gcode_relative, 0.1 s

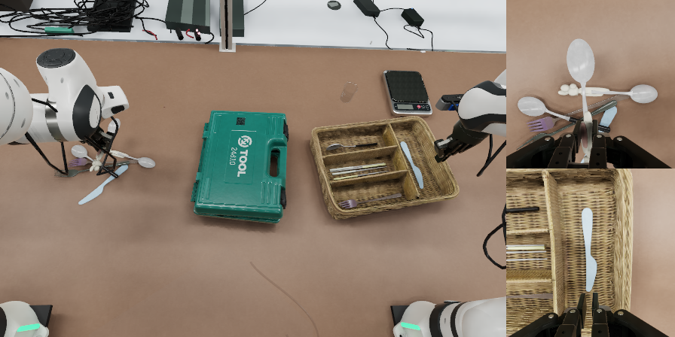R 445 -589 127, -6 1 -100, 21 -98 -2, 12. L 463 387 91, 1 -2 -100, -24 -97 2, 17. Camera -2 2 903, 45 -5 -89, 0 -100 6

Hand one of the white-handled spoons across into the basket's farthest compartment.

T1 G91 G1 X-1.7 Y11.1 Z24.8 A2.0 B0.1 C-0.8 S12.8
T2 G91 G1 X-1.0 Y-4.4 Z21.7 A-2.0 B-0.2 C0.8 S0.1
